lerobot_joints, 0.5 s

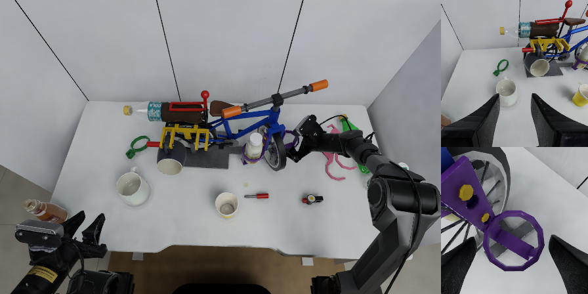R joints -6 115 -68 64 42 -107, 448 -228 101, 43 56 -71, 79 -61 0, 95. L joints -8 9 -34 0 58 -1, 127 292 292, 86 -11 -49, -12 -99 1, 40. Camera 1 -6 850, 49 2 -87, 3 -100 -1
{"right_j1.pos": -5.8, "right_j2.pos": 114.6, "right_j3.pos": -68.4, "right_j4.pos": 64.2, "right_j5.pos": 41.7, "right_j6.pos": -106.9, "right_grip.pos": 95, "left_j1.pos": -7.8, "left_j2.pos": 9.2, "left_j3.pos": -34.4, "left_j4.pos": 0.5, "left_j5.pos": 57.6, "left_j6.pos": -0.8, "left_grip.pos": 40}

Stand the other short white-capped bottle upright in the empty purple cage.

{"right_j1.pos": -10.4, "right_j2.pos": 107.8, "right_j3.pos": -66.2, "right_j4.pos": 59.6, "right_j5.pos": 46.4, "right_j6.pos": -104.0, "right_grip.pos": 95, "left_j1.pos": -7.8, "left_j2.pos": 9.2, "left_j3.pos": -34.4, "left_j4.pos": 0.5, "left_j5.pos": 57.6, "left_j6.pos": -0.8, "left_grip.pos": 40}
